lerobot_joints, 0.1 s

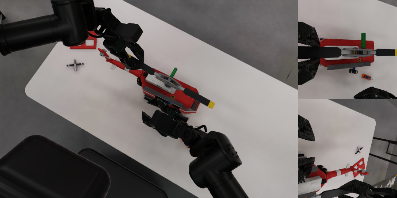R joints -35 -52 66 -116 -16 20 29, 368 -3 199, 16 75 -64, 97 1 25, 35. L joints -61 44 -73 -87 22 29 -56, 495 103 206, 0 -55 -84, -100 -2 1, 24. Camera 168 -121 1179, 23 13 -97, 49 -87 0
{"right_j1.pos": -35.1, "right_j2.pos": -52.4, "right_j3.pos": 66.0, "right_j4.pos": -115.9, "right_j5.pos": -15.8, "right_j6.pos": 20.2, "right_j7.pos": 28.8, "right_grip.pos": 37, "left_j1.pos": -61.4, "left_j2.pos": 43.7, "left_j3.pos": -73.0, "left_j4.pos": -87.2, "left_j5.pos": 21.9, "left_j6.pos": 29.3, "left_j7.pos": -56.5, "left_grip.pos": 25}

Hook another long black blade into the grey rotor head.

{"right_j1.pos": -35.1, "right_j2.pos": -52.4, "right_j3.pos": 66.0, "right_j4.pos": -115.9, "right_j5.pos": -15.8, "right_j6.pos": 20.2, "right_j7.pos": 28.8, "right_grip.pos": 37, "left_j1.pos": -58.3, "left_j2.pos": 44.1, "left_j3.pos": -71.5, "left_j4.pos": -82.6, "left_j5.pos": 23.6, "left_j6.pos": 21.7, "left_j7.pos": -56.7, "left_grip.pos": 0}
